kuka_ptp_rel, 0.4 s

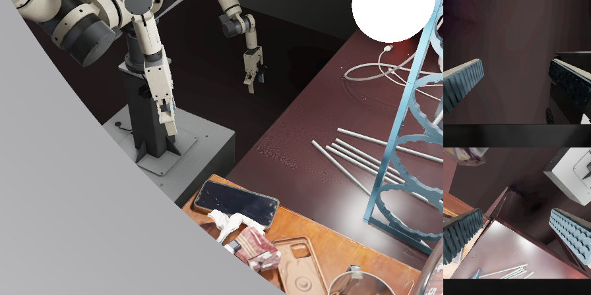R joints 104 47 119 120 118 -54 11, 461 -431 151, 12 8 -99, -60 80 0, 76. L joints -82 -89 109 -100 26 43 -29, 241 438 -404, 14 2 -99, -1 -100 -2, 76. Base. Camera 1012 -1117 916, -37 61 -70, 85 52 0

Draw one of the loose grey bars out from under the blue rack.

SET_base({forward 17.9, left 8.8, turn_left 0.21})
